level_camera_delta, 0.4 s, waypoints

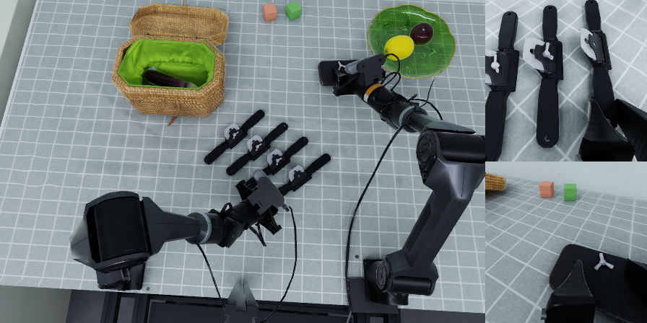R 284 840 531, -34 46 82, 92 0 39, 52. L 78 862 174, 54 73 42, 61 0 -79, 24. Camera 878, 0 95 30, 100 0 0

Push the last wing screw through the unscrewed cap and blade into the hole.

R504494504501500500499 L500500500500500500477
